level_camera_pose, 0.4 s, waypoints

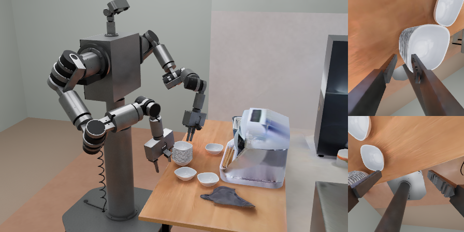R -48 784 1506, 12 97 19, -62 23 -75, 78. L 83 797 1828, -24 95 -22, -61 -32 -73, 23. Camera 922, 0 34 94, 100 0 0
R488696626512597519438523425078 L521699707476595478439468427023

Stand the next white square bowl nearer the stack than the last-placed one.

L520702706476594477439467428024
